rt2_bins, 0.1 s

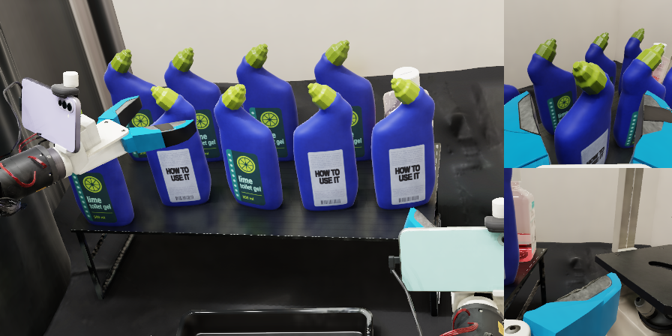R 508 -304 236, 99 -13 0, -13 -99 -3, 141. L 656 140 341, 78 -62 -13, -62 -78 -1, 125. Camera -268 -199 883, 80 19 -57, 12 -98 -16

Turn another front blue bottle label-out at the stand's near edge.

0 128 128 128 128 128 128 0 131 125 128 127 127 127 29
